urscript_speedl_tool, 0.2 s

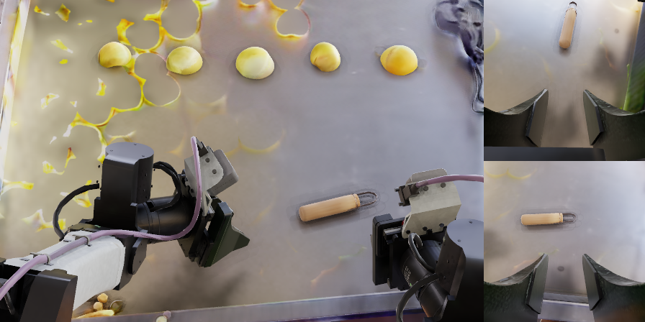R 213 751 405, -17 39 90, 98 -5 20, 48. L 2 792 442, 85 37 37, 43 -10 -90, 48. Camera 852, 1 82 57, 100 -2 0

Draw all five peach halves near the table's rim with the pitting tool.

speedl(in_tool([0.020, 0.012, -0.008, -0.17, 0.08, 0.14]), a=5) # right
rq_move(116) # right
speedl(in_tool([-0.010, -0.012, 0.099, -0.18, 0.14, 0.14]), a=5) # left
rq_move(114) # left
